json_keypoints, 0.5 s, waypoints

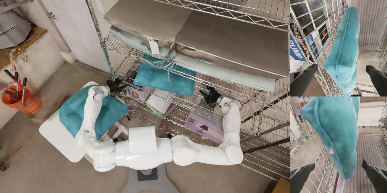R 465 -479 261, 83 51 -24, 20 12 97, 87. L 560 102 271, 51 -83 -22, 11 -19 98, 88. Camera -125 -20 1230, 49 -1 -87, -7 -100 -2
{"right": {"points": [365.3, -539.9, 289.0, 453.7, -485.3, 208.5, 475.4, -472.1, 312.8]}, "left": {"points": [498.4, 201.6, 297.4, 565.8, 91.8, 324.0, 554.4, 112.1, 218.9]}}

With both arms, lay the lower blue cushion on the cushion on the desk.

{"right": {"points": [434.8, -488.8, 273.0, 517.3, -423.5, 194.1, 535.9, -408.8, 299.1]}, "left": {"points": [527.5, 126.0, 275.8, 596.6, 17.2, 302.0, 583.6, 36.8, 197.0]}}
